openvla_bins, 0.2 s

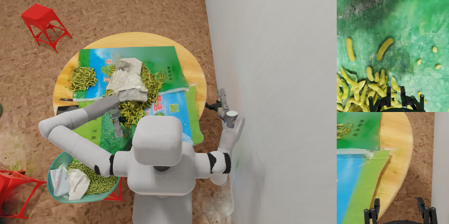R 294 -59 1254, -22 -41 89, 96 -23 14, 70. L -320 77 1272, -2 45 89, -97 22 -13, 18. Camera 1212, 2 -45 -89

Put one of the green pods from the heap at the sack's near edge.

128 128 128 128 128 128 255 128 133 134 128 130 136 62
